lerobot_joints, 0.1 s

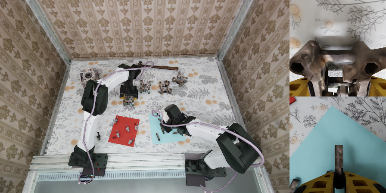R joints 42 80 31 -8 -4 -5, 226 -90 42, 35 41 -84, 74 -67 -2, 9. L joints -25 131 107 -71 0 -27, 380 127 45, -8 4 -100, 3 -100 -4, 53. Camera -152 -30 946, 52 6 -85, 7 -100 -3
{"right_j1.pos": 41.7, "right_j2.pos": 80.3, "right_j3.pos": 31.1, "right_j4.pos": -7.8, "right_j5.pos": -4.4, "right_j6.pos": -5.2, "right_grip.pos": 10, "left_j1.pos": -24.6, "left_j2.pos": 130.9, "left_j3.pos": 107.2, "left_j4.pos": -71.2, "left_j5.pos": -0.2, "left_j6.pos": -26.5, "left_grip.pos": 57}

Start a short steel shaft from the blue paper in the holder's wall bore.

{"right_j1.pos": 42.4, "right_j2.pos": 78.6, "right_j3.pos": 31.5, "right_j4.pos": -4.2, "right_j5.pos": -3.4, "right_j6.pos": -3.8, "right_grip.pos": 0, "left_j1.pos": -26.9, "left_j2.pos": 124.6, "left_j3.pos": 104.7, "left_j4.pos": -69.5, "left_j5.pos": -0.3, "left_j6.pos": -1.5, "left_grip.pos": 14}
